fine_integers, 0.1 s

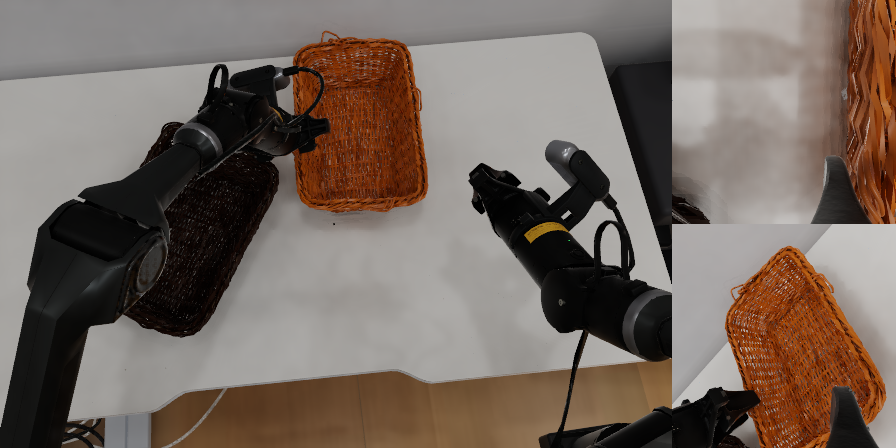R 322 -227 260, 83 12 -55, -35 -66 -67, 31. L 492 3 97, 29 -29 -91, -4 -96 28, 39. Camera 10 -6 949, 37 -4 -93, -11 -99 0
32205,-22737,25962,-22269,9159,-11127,3136,49179,308,9735,28170,-24,4273,3868

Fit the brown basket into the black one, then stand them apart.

32196,-22708,25960,-22272,9172,-11137,3074,50078,-463,7278,28219,-94,4325,3340
